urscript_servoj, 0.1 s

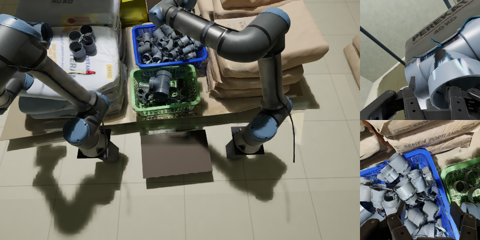R joints -44 -123 -68 -88 76 146, 612 -68 382, 7 -28 -96, -98 15 -12, 70. L joints -21 -105 -127 17 33 71, 516 791 459, 94 13 -33, -11 -77 -62, 43. Camera -282 -25 1256, 36 -2 -93, -2 -100 1
servoj([-0.7705, -2.1479, -1.1788, -1.5436, 1.3200, 2.5536]) # right
rq_move(51) # right
servoj([-0.3609, -1.8344, -2.2243, 0.2909, 0.5788, 1.2466]) # left
rq_move(131) # left

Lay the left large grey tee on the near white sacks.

rq_move(49) # right
servoj([-0.2549, -1.6752, -2.3210, 0.0993, 0.4999, 1.3815]) # left
rq_move(132) # left
